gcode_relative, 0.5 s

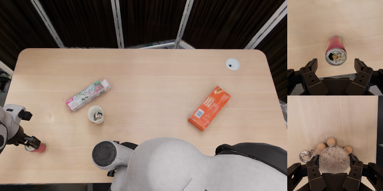R 239 34 22, 0 3 -100, -98 19 0, 57. L 316 378 110, -20 5 -98, -24 -97 0, 76. Camera 191 -74 890, 37 -4 -93, -7 -100 2

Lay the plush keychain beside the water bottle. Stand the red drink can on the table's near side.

T1 G91 G1 X0.0 Y-0.5 Z36.7 A-0.1 B-0.1 C0.0 S35.4
T2 G91 G1 X0.1 Y-0.2 Z-39.5 A-0.1 B0.1 C-0.1 S76.0
